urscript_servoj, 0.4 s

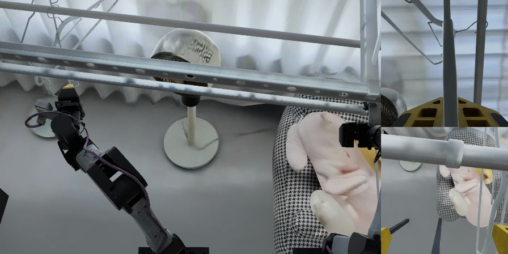R joints -13 77 97 -83 -6 -12, 274 -277 318, 48 0 -88, 1 -100 1, 94. L joints 44 120 69 52 39 -91, 472 543 208, 100 9 1, -1 0 100, 6. Camera -248 179 1445, 43 0 -90, 1 -100 0
servoj([-0.2267, 1.3358, 1.6961, -1.4438, -0.1003, -0.2126]) # right
rq_move(0) # right
servoj([0.7688, 2.1017, 1.2120, 0.9030, 0.6776, -1.5828]) # left
rq_move(240) # left

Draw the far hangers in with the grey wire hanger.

servoj([0.7557, 2.0120, 1.0924, 0.9403, 0.7634, -1.5814]) # left
rq_move(255) # left
